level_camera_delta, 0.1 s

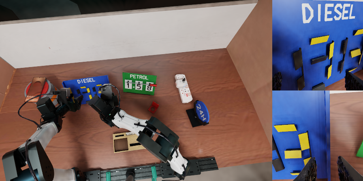R -172 753 361, -13 49 86, 99 0 15, 26. L -357 754 341, 34 44 83, 94 -23 -26, 70. Camera 878, -2 89 45, 100 2 0

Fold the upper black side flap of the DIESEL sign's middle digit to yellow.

R505502503500501499499 L500500500500500500501
